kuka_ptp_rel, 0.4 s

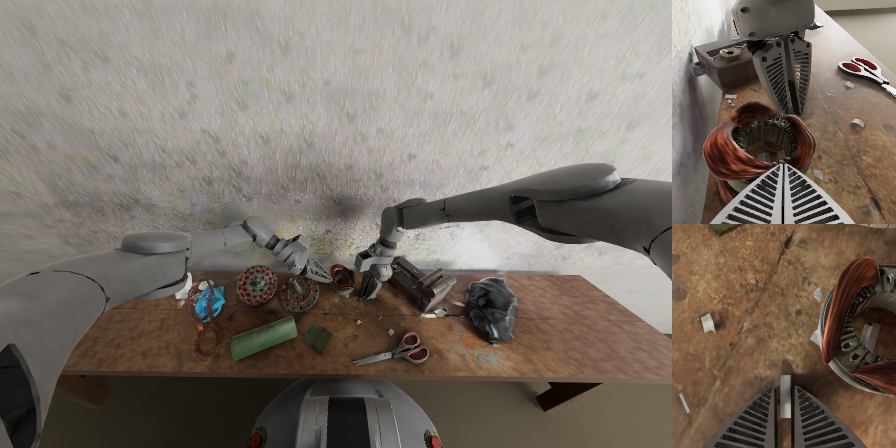R joints 43 -31 -123 -80 31 -9 55, 503 -84 17, -11 22 -97, 90 44 0, 14. L joints -18 34 100 -41 -53 -23 -73, 537 58 65, -12 -78 -61, -99 15 0, 0. Base. Camera 41 26 638, 84 1 -54, 1 -100 0

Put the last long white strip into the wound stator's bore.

R: PTP_REL {A1 -0.28, A2 0.14, A3 -0.02, A4 0.37, A5 -0.11, A6 0.21, A7 -0.23}
R: GRIP(7.2)
